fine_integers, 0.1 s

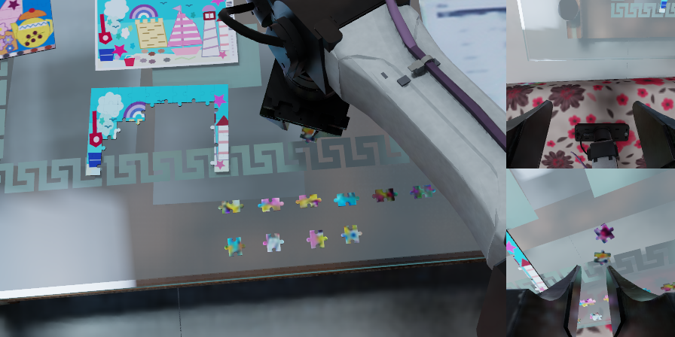R 433 -76 32, 25 -4 -97, -34 -94 -5, 27. L 277 340 294, 50 -1 -87, -1 -100 1, 87. Camera 155 -28 704, 32 1 -95, -7 -100 -3
43277,-7632,3173,-30632,5552,-4078,2712,27664,34016,29357,30274,-52,8047,8685

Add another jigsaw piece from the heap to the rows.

43711,-8461,3237,-30805,5848,-4437,2697,27649,34009,29369,30271,-58,8049,8700
